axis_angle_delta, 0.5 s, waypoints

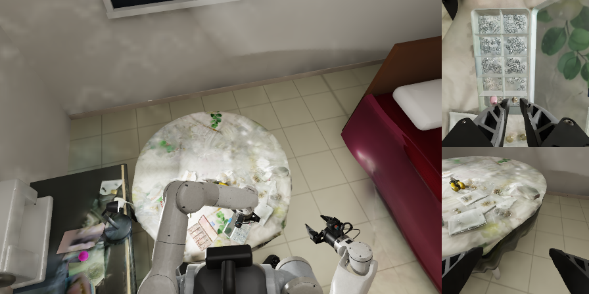R 260 -399 124, 75 33 -57, 40 -92 0, 82. L 326 -102 29, 0 0 -100, 52 86 -1, 13. Camera -82 21 1309, 54 -3 -84, -6 -100 -1

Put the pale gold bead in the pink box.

left position: -0.1 0.0 -1.4; rotation: -0.31 -0.80 0.51 0.2; gripper: 1.3
